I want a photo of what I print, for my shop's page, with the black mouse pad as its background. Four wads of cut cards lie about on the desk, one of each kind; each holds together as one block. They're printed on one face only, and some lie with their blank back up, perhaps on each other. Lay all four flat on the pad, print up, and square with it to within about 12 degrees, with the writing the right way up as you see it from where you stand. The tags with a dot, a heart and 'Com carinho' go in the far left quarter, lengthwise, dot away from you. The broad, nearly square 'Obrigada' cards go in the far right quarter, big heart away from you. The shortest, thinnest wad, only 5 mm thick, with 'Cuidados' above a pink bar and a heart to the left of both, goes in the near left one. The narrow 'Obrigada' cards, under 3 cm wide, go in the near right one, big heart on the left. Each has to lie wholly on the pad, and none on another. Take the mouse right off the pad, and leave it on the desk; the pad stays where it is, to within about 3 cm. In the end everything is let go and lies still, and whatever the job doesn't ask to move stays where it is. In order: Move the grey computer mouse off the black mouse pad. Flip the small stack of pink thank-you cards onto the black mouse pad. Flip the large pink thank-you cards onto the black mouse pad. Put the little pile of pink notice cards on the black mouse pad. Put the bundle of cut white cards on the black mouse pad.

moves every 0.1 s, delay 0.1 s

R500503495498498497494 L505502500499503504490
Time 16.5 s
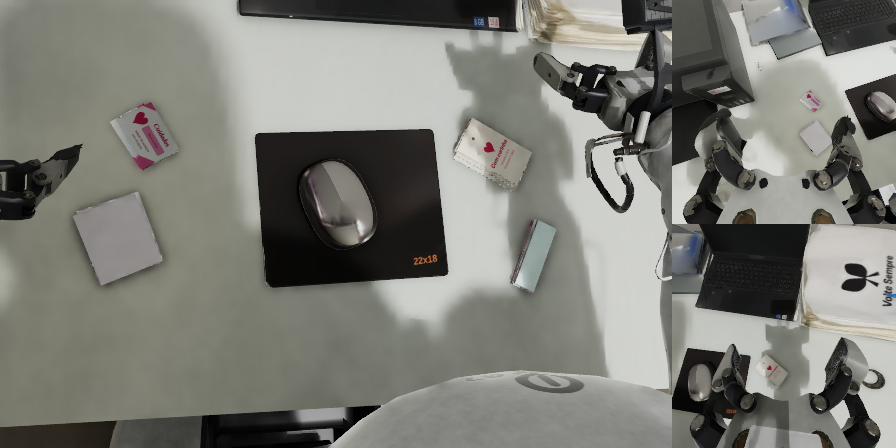C574 R607675331483559579598503519121e630667210 L466672299521559578597497477120e476654178

R501506489495496494494 L511504499499506508490
R501514476490491488500 L525508498497513516493
R502520467486487483500 L536513497496518522500
R502525459483483480500 L545515498495524525500
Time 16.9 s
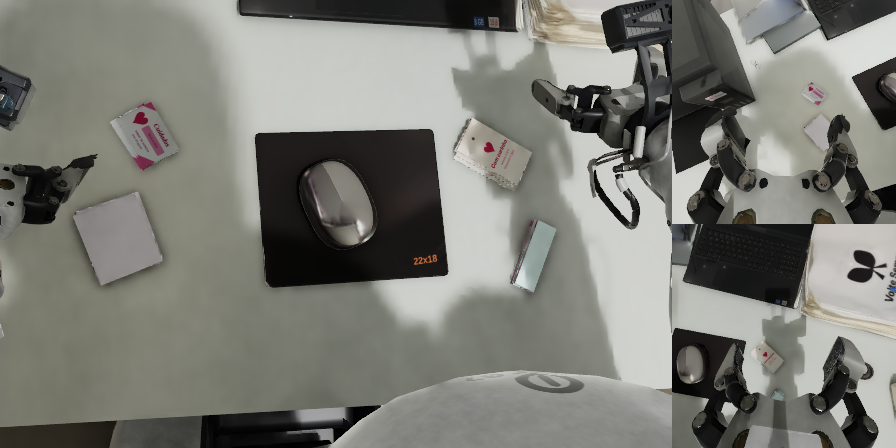C574 R608680324484569570596493528115e635665210 L471675299518566573593513465111e473654178

R502526455481480480500 L549516497494527526500
R502527453479478482500e549477513 L549515498494529525500
R503526455479478483500e580450531 L549515497493530524500
R507526456480476483500 L547516498493530523500
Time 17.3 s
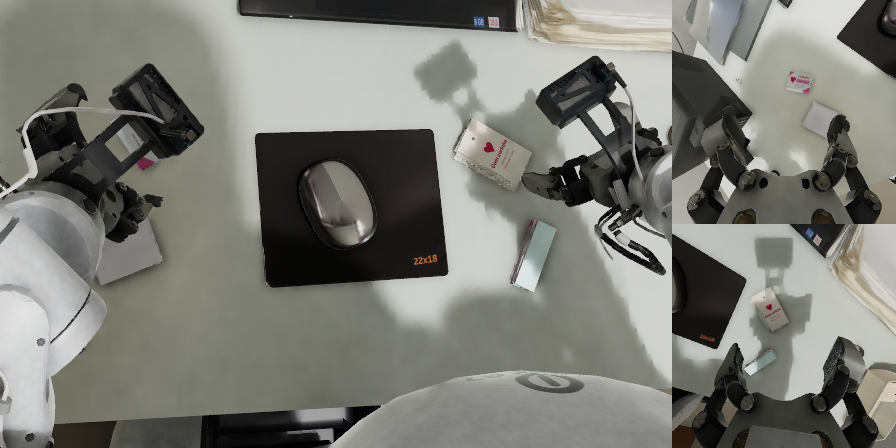C574 R608691304488590542579483559115e650658214 L489683297515580559562539432110e463653187

R511527455479474484500 L548515499493531521500e470496558
R507524459480476488500e533454538 L547515499493532520500e475494565
R508521464482478490500e520463534 L543516499493534520500
R506514477488485494500 L545516499492534518500
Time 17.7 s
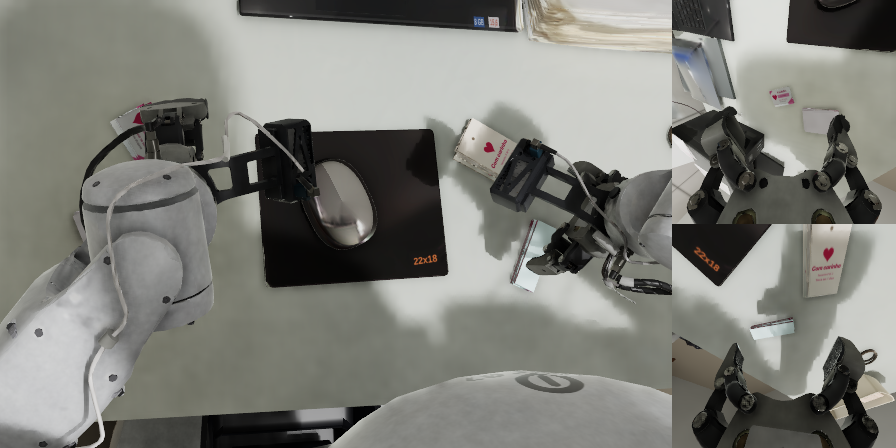C574 R610702285496599510550493586115e671638228 L507690295512590542512541409110e453651210

R504508488493491497500 L546515501492534516500e479457601
R502503494496496499500 L537515504493536518500e498458593
R502500499 L537514504493536516500
Re505488508 L541514502491536512500
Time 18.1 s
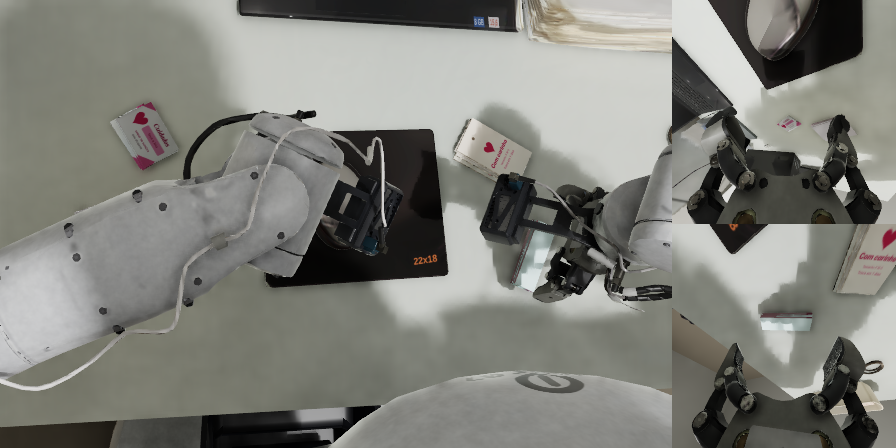C574 R611705280499600500539500592115e673633234 L526697293508597523458524413110e452639244

Re505486509 L543516501490535510500e538432583
R502499502 L535514505492533510500
L528512509494533510500e566410562
L517508510497524507500e557434536
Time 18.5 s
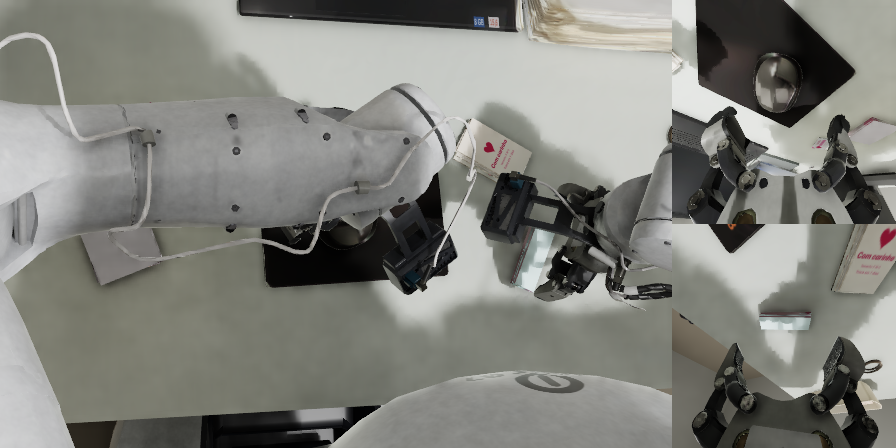C574 R611705280500600500539500592115e674631236 L543703290506600505422508437110e465620271

Re504488507 L509506509498516505500e543457518
Re504488507 L501503508500507504500
R502499502 L499501505
hold
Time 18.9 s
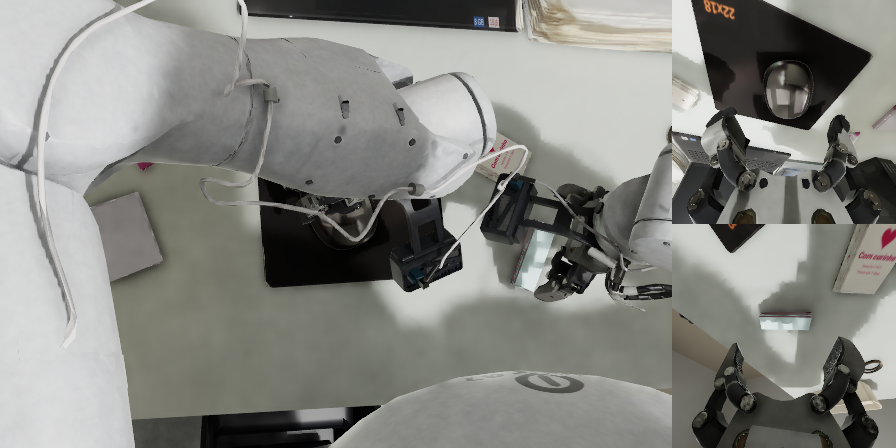C574 R611705280500600500539500592115e674629237 L549706293501600500409500458110e482601281

hold
hold
hold
hold
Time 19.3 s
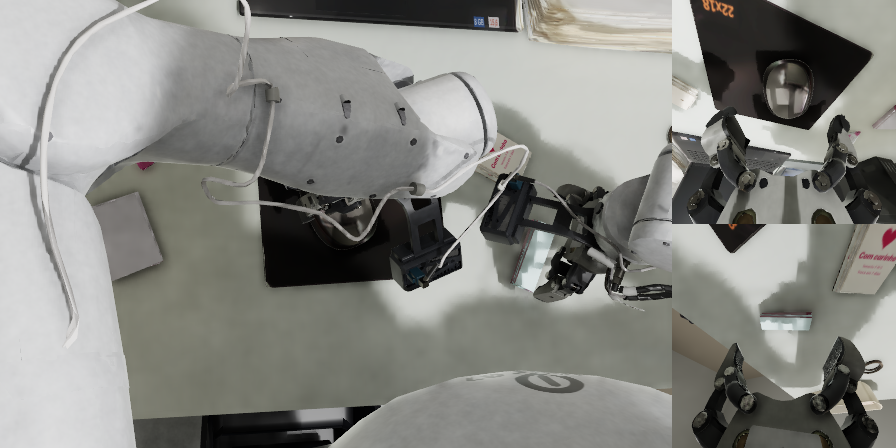C574 R611705280500600500539500592115e674628237 L549706293500600500409500458110e483601281

hold
hold
hold
L500504499
L499509499500499500500
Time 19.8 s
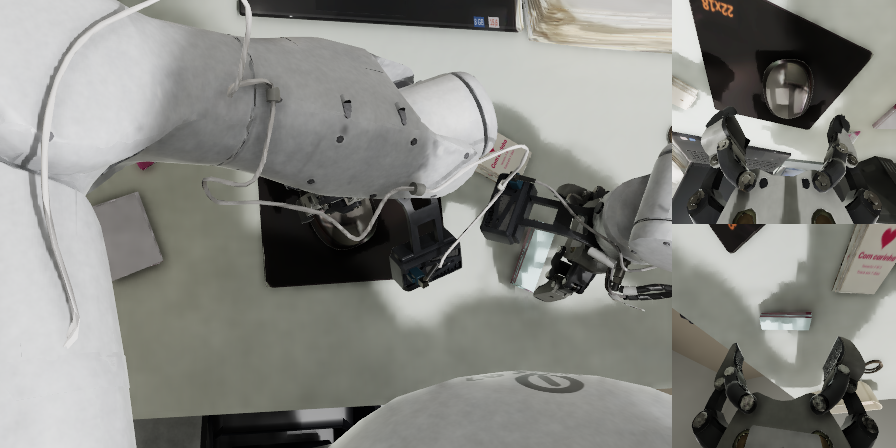C574 R611705280500600500539500592115e674628238 L549706293500600500409500458110e483601281

L499519497499498500500e511500501
L499526497499497500500e515501501
L497525499
L498522499
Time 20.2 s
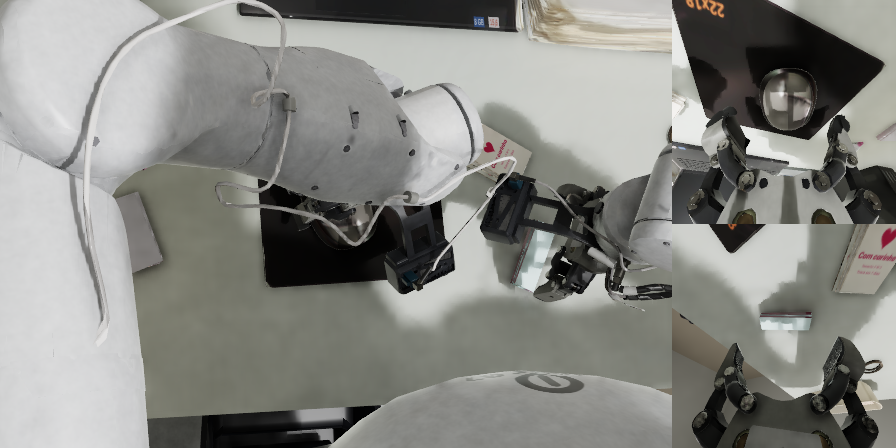C574 R611705280500600500539500592115e675628238 L549713292500600499410500456110e486602281

L500515497e513498501
L500507498e514490502
L498501502501500501460
L499500502501499500460
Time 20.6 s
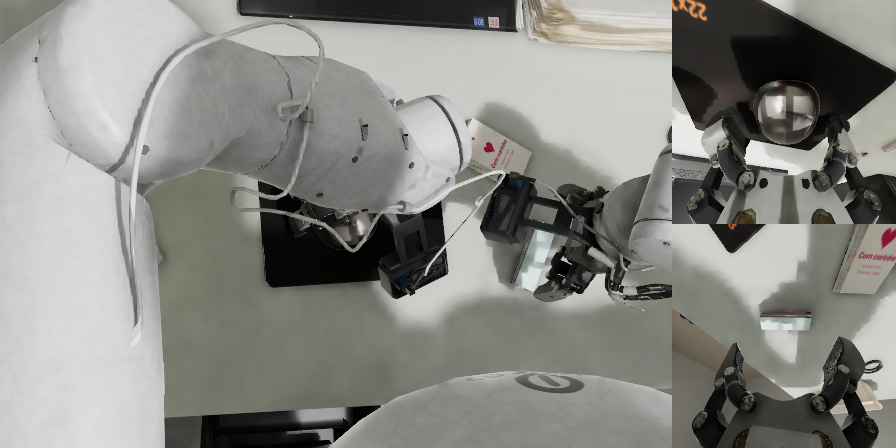C574 R611705280500600500539500592115e675628238 L548719291500600499411499455104e491602281

L501500500500500500460
L500500499500500500460
L500500500500500500460
L500500500500500500460
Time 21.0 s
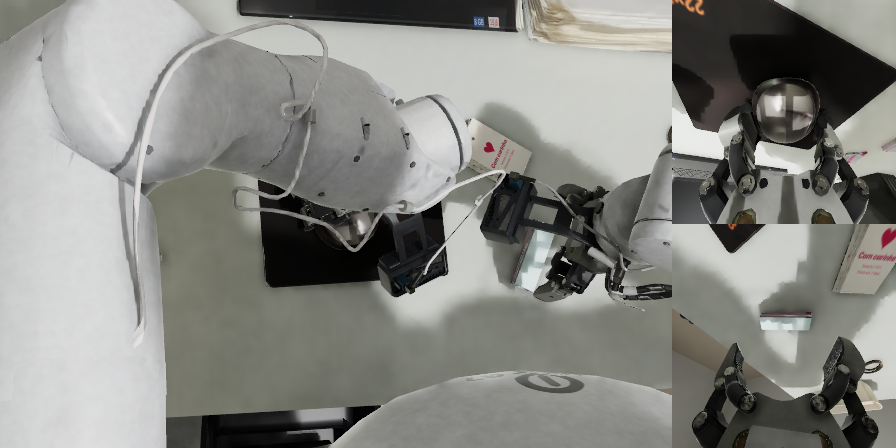C574 R611705280500600500539500592115e675628238 L548719292500600499411499455078e491602281

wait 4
L500495500
L500490500
L499479502
L497471504e500466502
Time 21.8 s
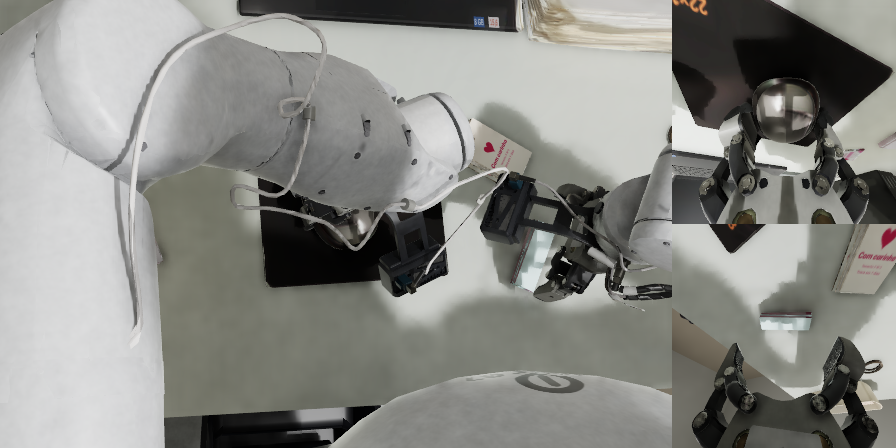C574 R611705280500600500539500592115e675628238 L548716292499600499411499455078e490599281

L488473516e497463501
L477479527
L464490538
L458497544
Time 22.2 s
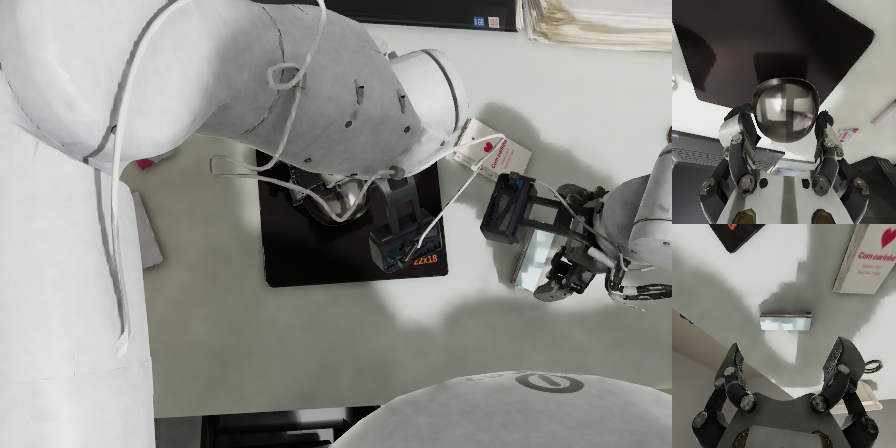C574 R611705280500600500539500592115e675628238 L541707299500600499410500456078e487589282

L453501548e490490498
L454501548e497491499
L455503547
L458506544
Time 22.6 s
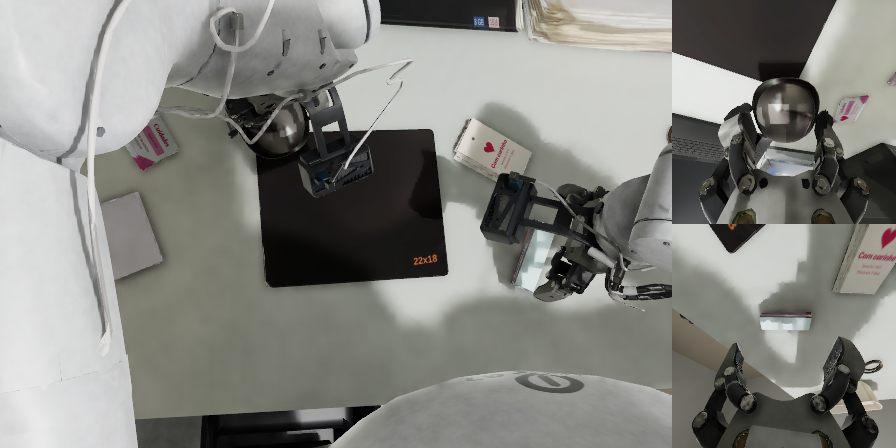C574 R611705280500600500539500592115e675628238 L523707317500600499410500456078e483587281

L469516531
L478524521
L491527507
L497526502
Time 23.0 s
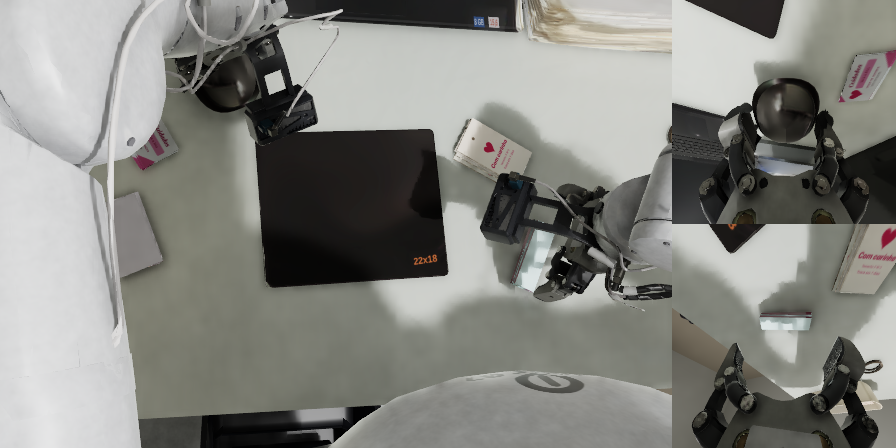C574 R611705280500600500539500592115e675628238 L512713329500600500411500455078e483592281

L501517498
L501509498
L501503500
L501502499
